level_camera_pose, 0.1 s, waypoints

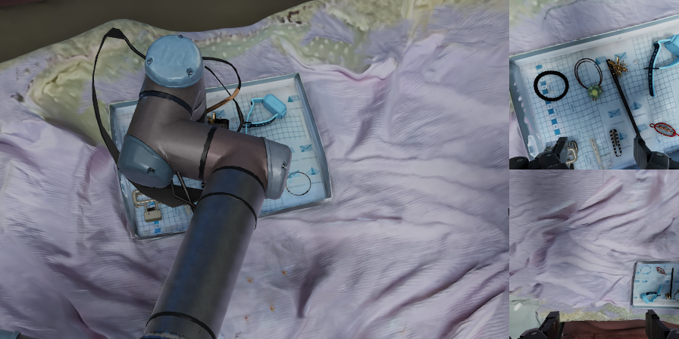R 366 940 333, -12 88 47, -98 -2 -21, 88. L -114 1241 531, -3 100 2, 100 3 -5, 72. Camera 1396, 0 93 37, 100 0 0
R591735333488588547402498479088 L472810383497600502600503495072

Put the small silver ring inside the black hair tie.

L484799372500600500600500495087
